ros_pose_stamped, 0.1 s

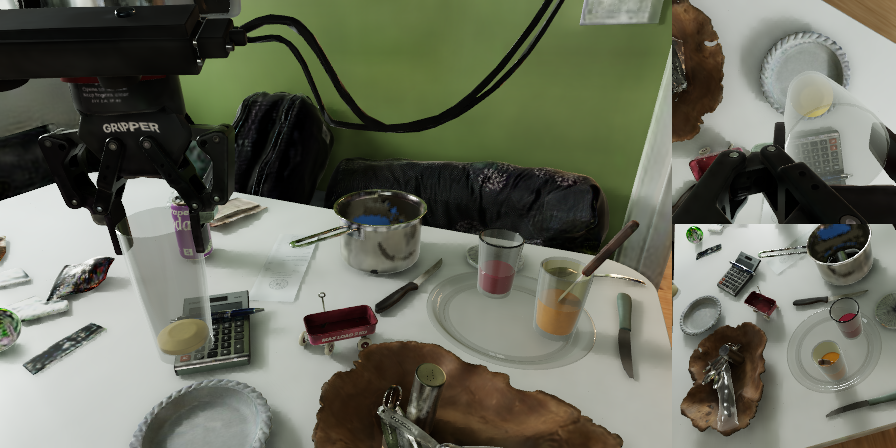R 581 469 259, 0 1 -100, 63 78 0, 64. Camera 229 557 428, 71 -56 -43, -63 -78 -3
pose: {position: {x: 0.5806, y: 0.4694, z: 0.2588}, orientation: {x: -0.335, y: -0.942, z: -0.003, w: 0.002}}
gripper: {position: 0.0642}

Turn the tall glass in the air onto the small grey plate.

pose: {position: {x: 0.5921, y: 0.4638, z: 0.2487}, orientation: {x: -0.039, y: -0.999, z: -0.001, w: 0.000}}
gripper: {position: 0.0242}
